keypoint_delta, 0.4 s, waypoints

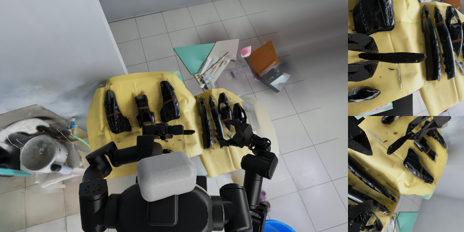R 246 1050 310, -59 60 55, 65 -5 76, 92. L -17 1115 303, 35 91 21, 2 22 -98, 14. Camera 1204, 0 94 34, 100 0 0

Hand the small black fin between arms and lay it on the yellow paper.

R373503546538548418449519462 L500500500500497514500503486
